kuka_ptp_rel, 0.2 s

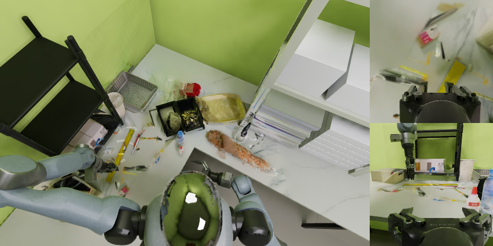R joints -89 59 23 113 13 7 -53, 266 -13 70, 29 93 -20, 95 -30 0, 103. L joints 82 37 1 -117 44 -24 -1, 262 401 51, 6 -19 -98, -17 97 -20, 38. Camera -4 18 1211, 44 -1 -90, 1 -100 1

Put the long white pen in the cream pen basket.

L: PTP_REL {A1 -1.70, A2 -2.21, A3 1.82, A4 0.73, A5 -9.77, A6 1.17, A7 0.21}
L: GRIP(33.8)
